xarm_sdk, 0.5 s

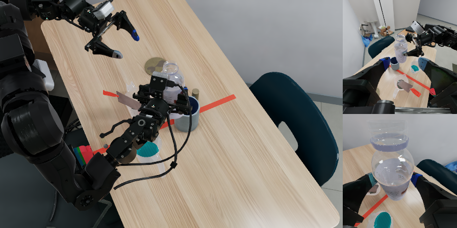R 361 -28 253, 68 66 -33, 72 -69 10, 72. L 283 86 337, 51 -82 -26, -85 -52 0, 69. Camera 96 -607 1145, 22 47 -85, 91 -41 0
right.set_servo_cartesian([361.1, -28.1, 252.8, 163.5, -70.0, 61.9])
right.set_gripper_position(653)
left.set_servo_cartesian([283.1, 86.3, 336.8, -179.3, -74.9, -59.0])
left.set_gripper_position(625)

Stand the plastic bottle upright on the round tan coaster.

right.set_servo_cartesian([340.0, -1.2, 249.5, 178.4, -74.9, 50.6])
right.set_gripper_position(276)
left.set_servo_cartesian([301.5, 65.2, 344.3, -176.6, -75.0, -64.7])
left.set_gripper_position(620)
